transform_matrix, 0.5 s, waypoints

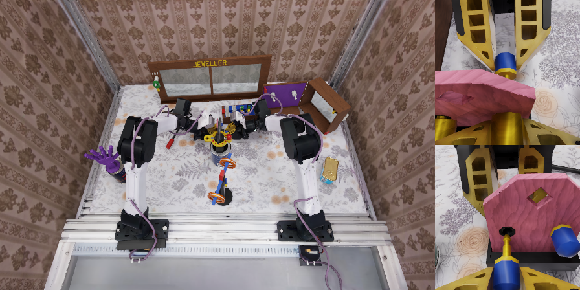R 422 -23 45, -4 93 -36, 100 4 -2, 15. L 420 40 45, 3 -86 -51, -100 -2 -1, 18. Camera -172 -22 947, 50 4 -86, 2 -100 -4
right matrix: 0.002 0.999 -0.039 0.422 0.363 0.036 0.931 -0.023 0.932 -0.016 -0.363 0.045; gripper: 0.015
left matrix: 0.000 -1.000 0.027 0.420 -0.515 -0.023 -0.857 0.040 0.857 -0.014 -0.515 0.045; gripper: 0.018

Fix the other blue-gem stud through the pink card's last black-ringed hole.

right matrix: 0.002 0.999 -0.039 0.422 0.345 0.036 0.938 -0.027 0.939 -0.016 -0.344 0.047; gripper: 0.000
left matrix: -0.001 -1.000 0.027 0.419 -0.498 -0.023 -0.867 0.039 0.867 -0.015 -0.498 0.047; gripper: 0.000
